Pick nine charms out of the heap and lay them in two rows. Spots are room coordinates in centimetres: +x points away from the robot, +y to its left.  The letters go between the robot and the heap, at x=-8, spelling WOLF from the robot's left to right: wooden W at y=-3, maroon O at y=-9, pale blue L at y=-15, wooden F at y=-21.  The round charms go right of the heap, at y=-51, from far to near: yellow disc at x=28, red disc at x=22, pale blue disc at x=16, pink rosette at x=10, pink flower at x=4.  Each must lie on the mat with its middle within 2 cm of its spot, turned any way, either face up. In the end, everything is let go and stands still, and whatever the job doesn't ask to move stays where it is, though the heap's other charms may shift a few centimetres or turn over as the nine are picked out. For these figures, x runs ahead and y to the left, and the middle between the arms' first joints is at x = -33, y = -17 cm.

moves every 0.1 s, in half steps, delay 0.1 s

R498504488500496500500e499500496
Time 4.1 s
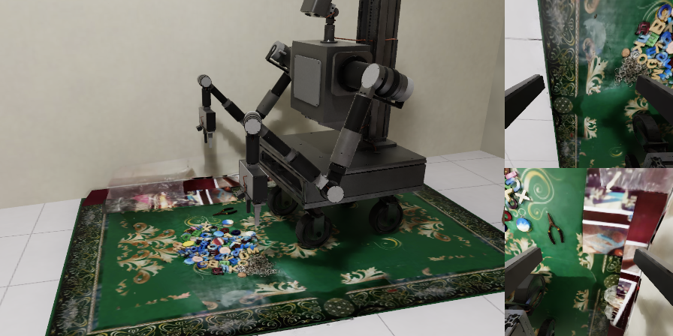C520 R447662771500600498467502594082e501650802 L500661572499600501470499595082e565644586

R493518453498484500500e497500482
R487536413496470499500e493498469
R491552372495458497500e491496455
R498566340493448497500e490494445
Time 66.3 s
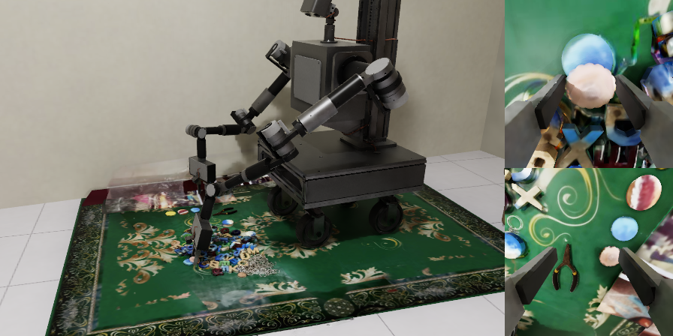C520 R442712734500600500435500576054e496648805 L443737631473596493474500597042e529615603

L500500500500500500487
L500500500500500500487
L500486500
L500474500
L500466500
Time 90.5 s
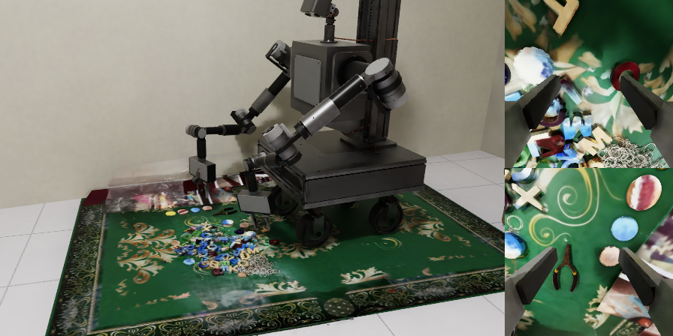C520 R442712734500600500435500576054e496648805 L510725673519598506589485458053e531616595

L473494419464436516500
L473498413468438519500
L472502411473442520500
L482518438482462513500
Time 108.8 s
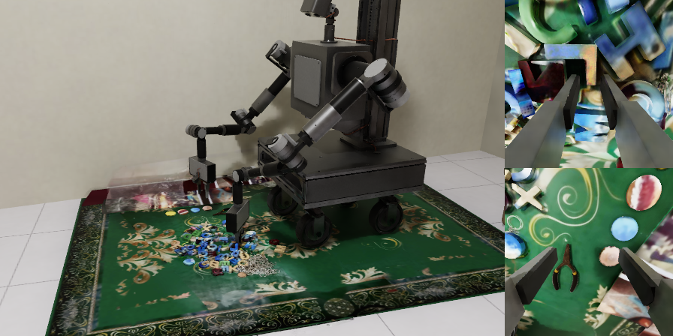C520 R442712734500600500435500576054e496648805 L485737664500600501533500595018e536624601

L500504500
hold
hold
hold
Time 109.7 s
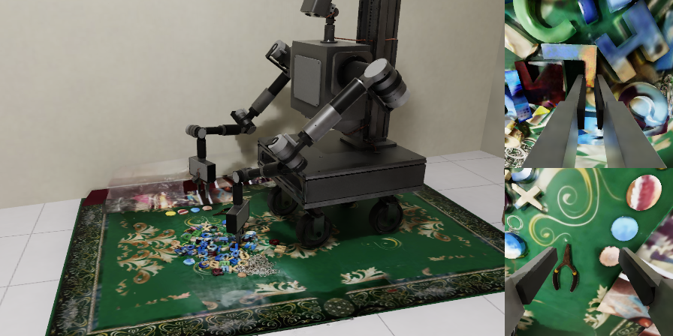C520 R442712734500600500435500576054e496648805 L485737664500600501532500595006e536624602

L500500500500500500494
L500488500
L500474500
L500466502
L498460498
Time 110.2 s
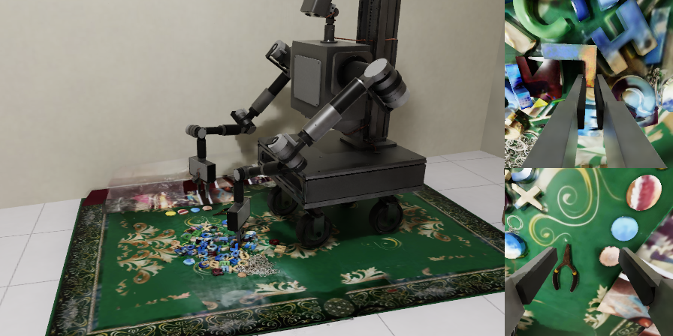C520 R442712734500600500435500576054e496648805 L487734665500600501533499594006e536623600

L498468498
L498476500
L498488500
hold
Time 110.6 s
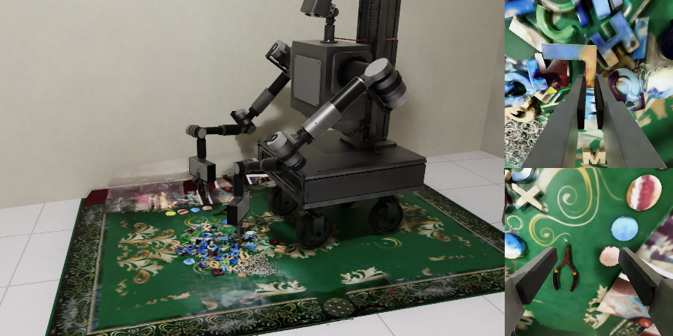C520 R442712734500600500435500576054e496648805 L486728665500600501533499594006e535621597

hold
hold
L518498509501496496507
L536496521503494493500
L563494539504486487500
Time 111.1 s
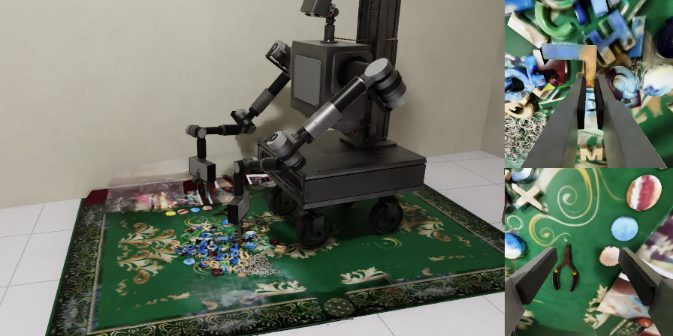C520 R442712734500600500435500576054e496648805 L488727666501600501531498595006e535621598

L586494550507478479500
L598492560508474471500
L605490563507470467500
L598498560506474471500
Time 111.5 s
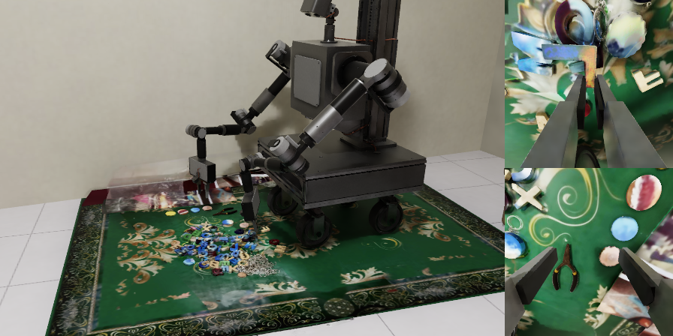C520 R442712734500600500435500576054e496648805 L507726676519598507512490599006e538625600

L589508553502478475500
L553526532502486484500e512516524
L518540511501494492500e506510523
L506532501
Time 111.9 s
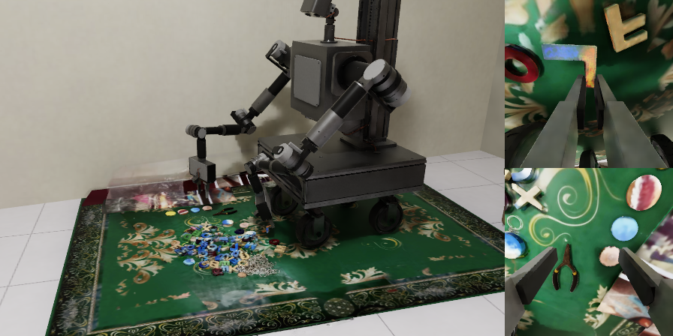C520 R442712734500600500435500576054e496648805 L522729685533594513496488599006e542631605

L502522502
L500512502500502500514
L502504502500502500511
L502500500
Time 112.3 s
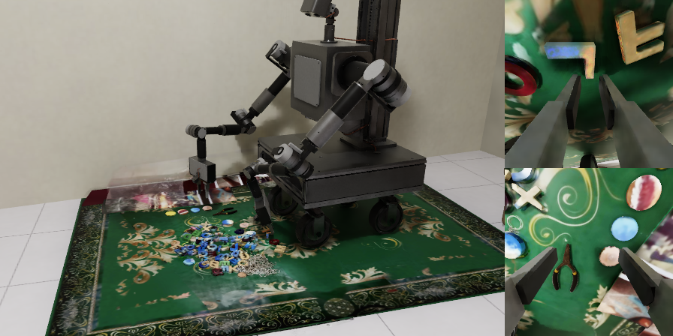C520 R442712734500600500435500576054e496648805 L522733685534593513496488599017e542631607

hold
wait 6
R519502489498490498500 L500478498
R535506476498482498500 L500456498
R559514463496460499500 L497454456498500502500
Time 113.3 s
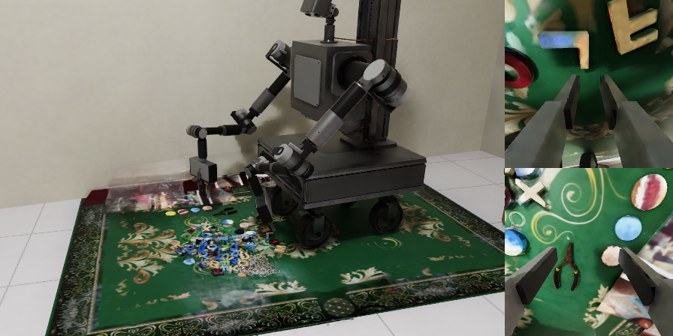C520 R445712733500600500432500574054e497649805 L523730686534593513497488599017e542631604

R580518451491440497500 L495454414499500506500
R582518453491432495500 L493464386497498509500
R578516454490428498500 L493472374495498509500
R574514454488428500500 L495474371496500511500
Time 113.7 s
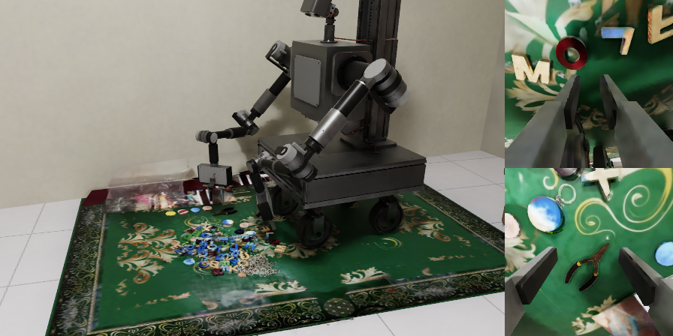C520 R461716723504600494407506535054e500650806 L522721668530595512497488599017e543626586

R572516457488426500500 L494474369496500511500e523446385
R574516456486428502500 L496474367496500511500e526440389
R578516456486428504500 L494474367494500513500
R578522454486434504500 L496474367496500511500
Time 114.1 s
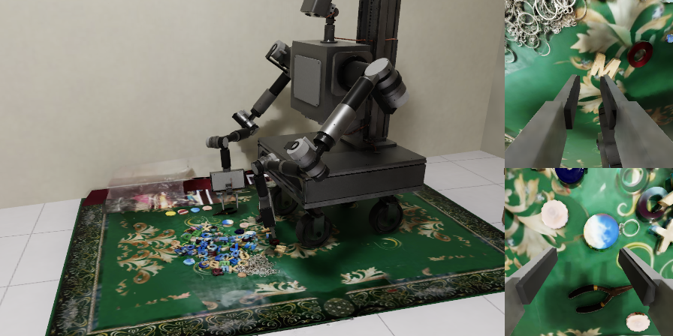C520 R477719712509599487403506478054e500651806 L521715640521597509497492600017e549615562

R578528454488442504500 L497474371495500509500
R552532470492462503500 L498476379495498509500
R522534486496482501500 L497478389497498507500
R508532497500492500500e525510492 L498484421
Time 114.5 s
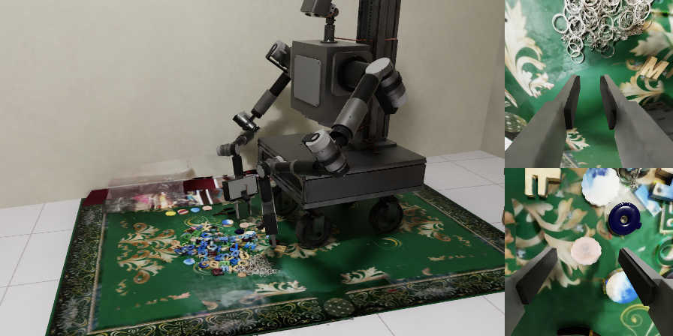C520 R491725704512598483417500444054e502652804 L520710614515599506498494600017e559605545

R502526500e527512494 L499490452
R504514499 L499494478
L499498494
hold
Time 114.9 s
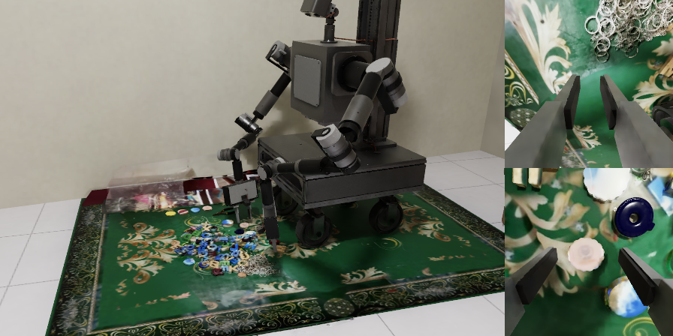C520 R491730704512598483418500442054e505653803 L520708605514599505498495600017e564601539

hold
R500506502
R501514506
R501510506
R500510502
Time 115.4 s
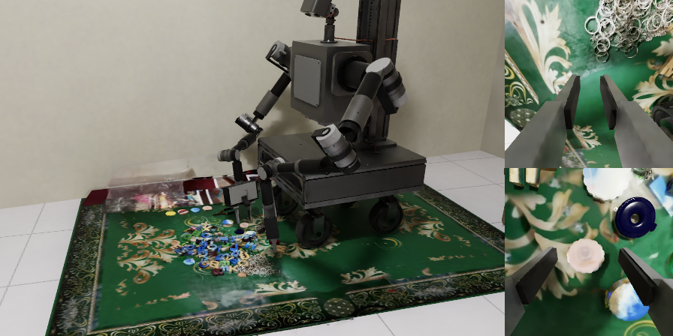C520 R491731704512598483418500442054e506653803 L520708605514599505498495600017e564601539

R500516500e518506497
R500514500e520508497
R502512500
R500510502
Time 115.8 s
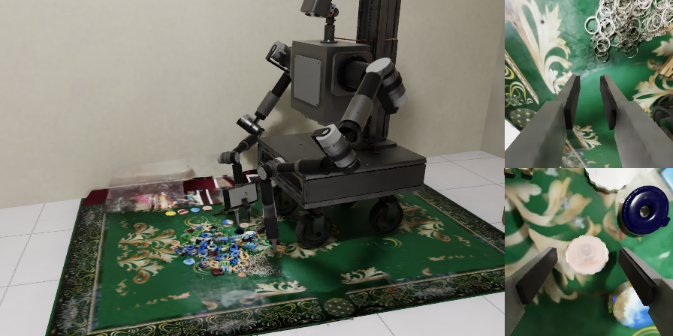C520 R491734705512598483418500442054e508654803 L520708605514599505498495600017e564601539

R500508502
R500506500
R502506500
R502506500
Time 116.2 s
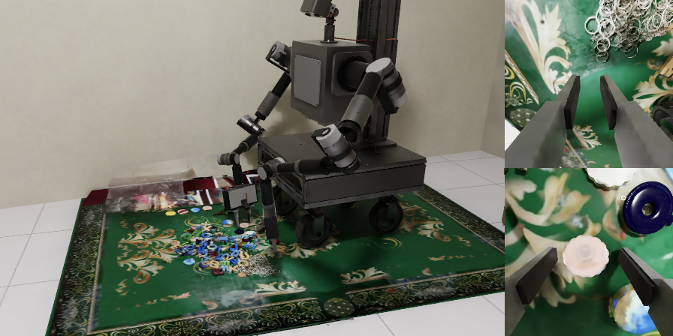C520 R491735705512598483418500443054e508654803 L520708605514599505498495600017e564601539

R500506500
hold
hold
hold
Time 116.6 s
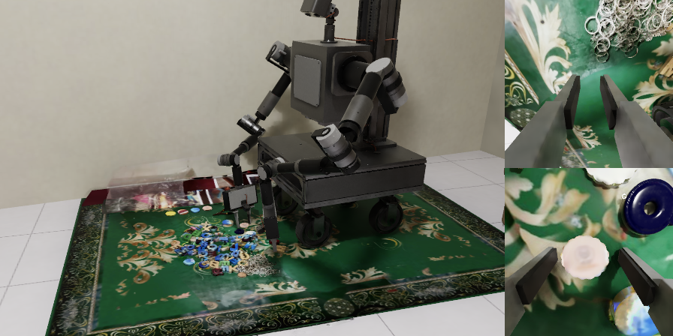C520 R491736705512598483418500443054e508654803 L520708605514599505498495600017e564601539

hold
R502500502
R504502501
R504502499
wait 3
R500502500
hold
R500500500498500500474
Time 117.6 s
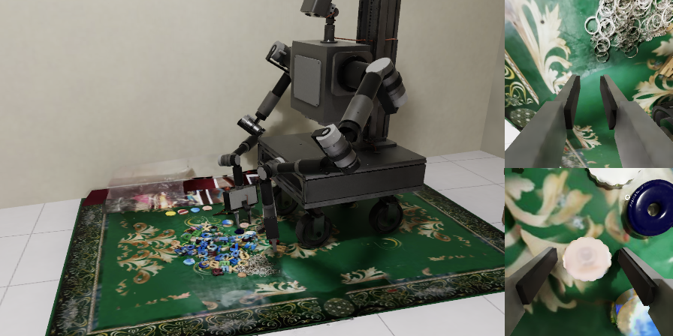C520 R491737705512598483418500443054e509654803 L520708605514599505498495600017e564601539

R500500502500500500474
R500500502500500500488
R500500498500500500488
R500500500500500500488
R500486500
R500474500
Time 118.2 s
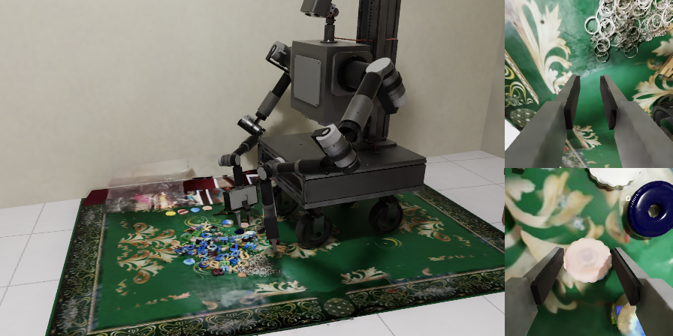C520 R492736705512598483418499442042e509654803 L520708605514599505498495600017e564601539

R498464498
R498456500
R498464498
R498476498
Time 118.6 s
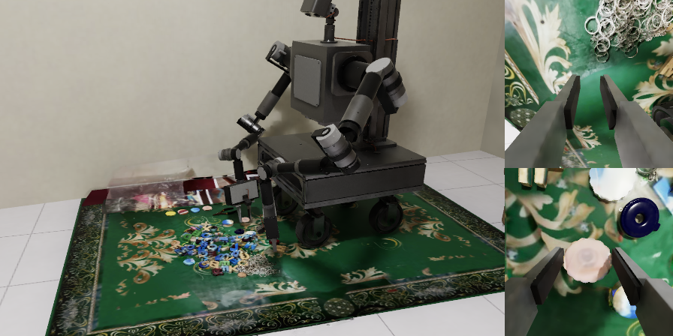C520 R492729705512598483419500442042e508654804 L520708605514599505498495600017e564601539

R500488500
hold
hold
hold
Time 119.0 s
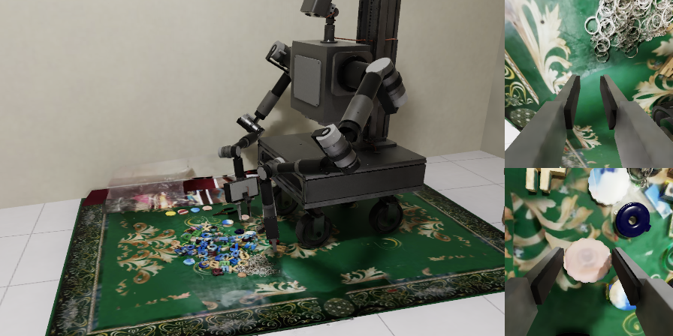C520 R492727705512598483419500442042e507654805 L520708605514599505498495600017e564601539

R487500518502512500507
R475500536504524499500
R460500559508548499500
R451500576510566498500
R453500574508572501500
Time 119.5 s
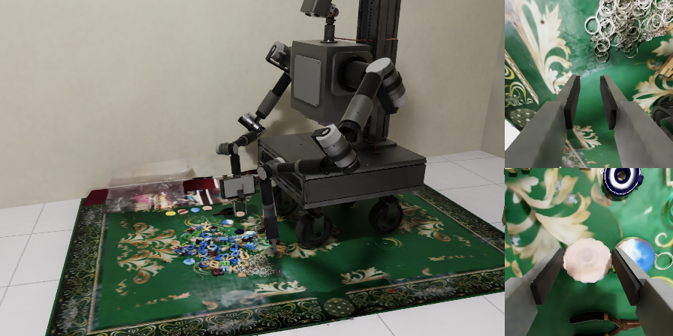C520 R485726714508598484406502467042e510654810 L520708605514599505498495600017e564601539

R456502569506576501500
R461502565504574501500
R461500563504576501500
R463500560502576502500
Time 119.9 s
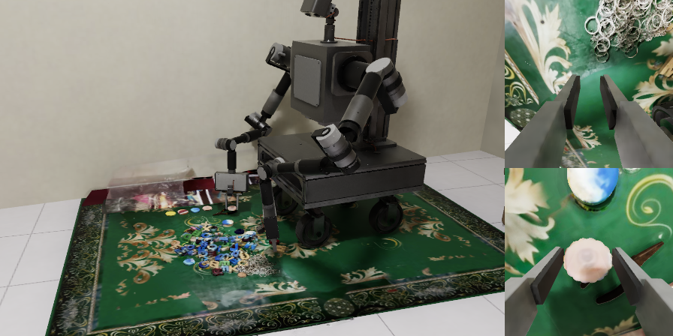C520 R475726729498599487403501525042e518655818 L520708605514599505498495600017e564601539

R463500560501574504500
R461500565499574504500
R460500567496576503500
R457508573495572505500
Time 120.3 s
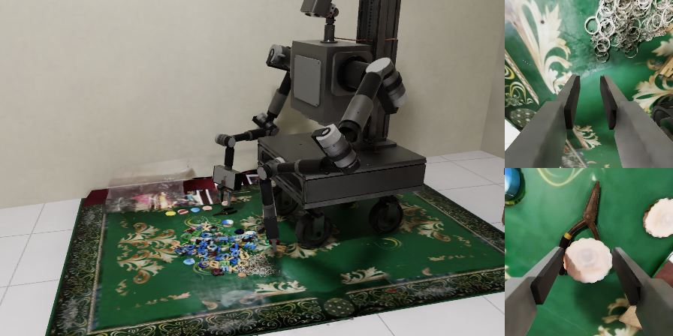C520 R466726743489599491434499575042e527656821 L520708605514599505498495600017e564601539

R451514576493570505500
R471530549496546503500
R493544519498524500500
R501536504498512500500
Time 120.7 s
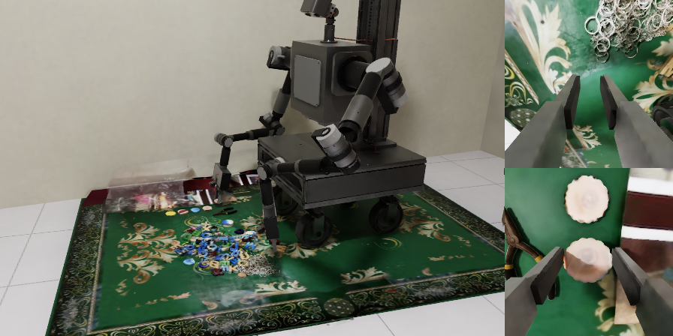C520 R457730756482598494471500596042e534656823 L520708605514599505498495600017e564601539

R502524502
R502512500500500500514
R502504500500498500511
hold
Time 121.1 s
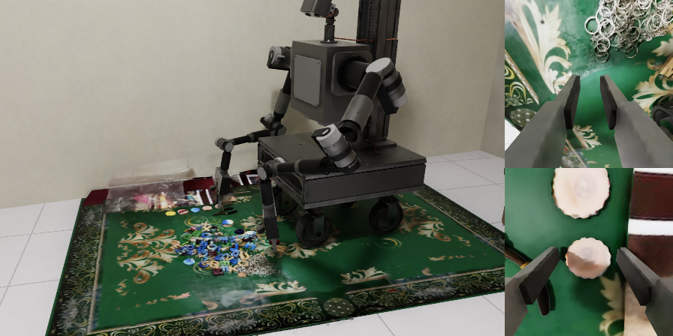C520 R457735756482598494474501597052e536656823 L520708605514599505498495600017e564601539

hold
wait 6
R500482500
R500464500
R493438495502502498500
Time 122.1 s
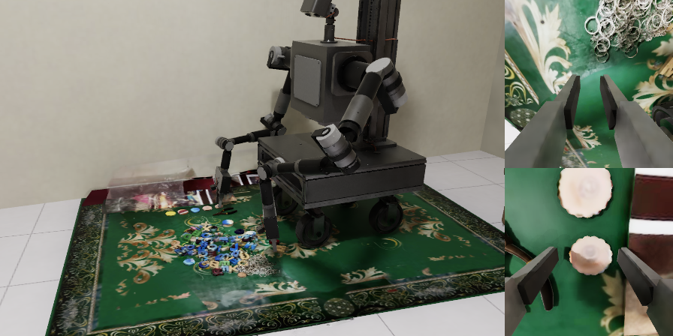C520 R458733756482598494473501596053e535656822 L520708605514599505498495600017e564601539

R489418492505502495500
R477404481509500495500
R468396475511500492500
R467404473507500493500
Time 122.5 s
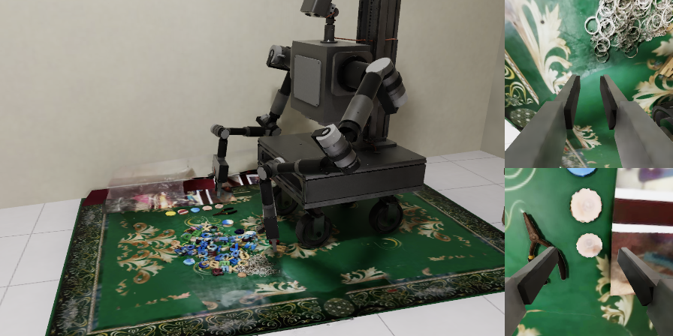C520 R456715755488599501473496596053e527656818 L520708605514599505498495600017e564601539

R470416476505500495500
R477442483
R486464488502500500500
R495484495
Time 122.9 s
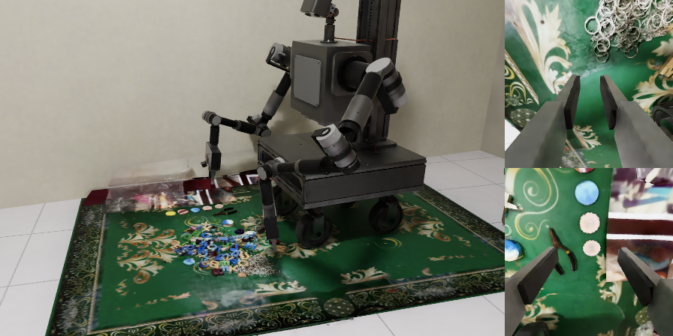C520 R451700750491599504474494596053e515655809 L520708605514599505498495600017e564601539

R498496498
hold
hold
hold
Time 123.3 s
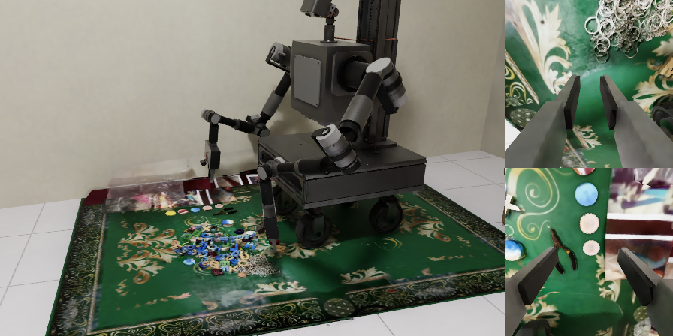C520 R450698750491599505474493596053e514655808 L520708605514599505498495600017e564601539

hold
hold
hold
hold
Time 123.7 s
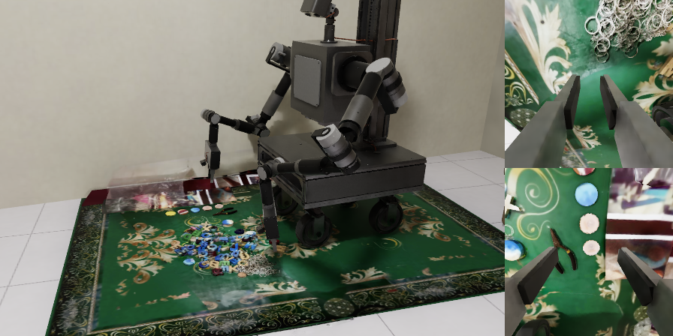C520 R450698750491599505474493596053e514655808 L520708605514599505498495600017e564601539

hold
hold
hold
hold
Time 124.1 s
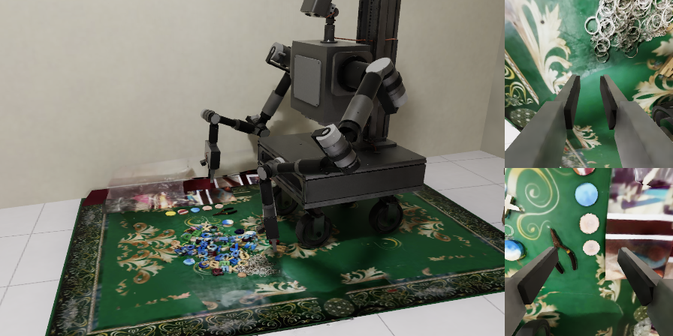C520 R450698750491599505474493596053e514655808 L520708605514599505498495600017e564601539

hold
hold
hold
hold
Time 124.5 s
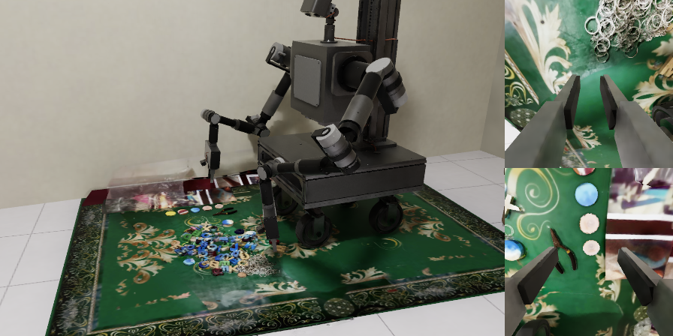C520 R450698750491599505474493596053e514655808 L520708605514599505498495600017e564601539

done
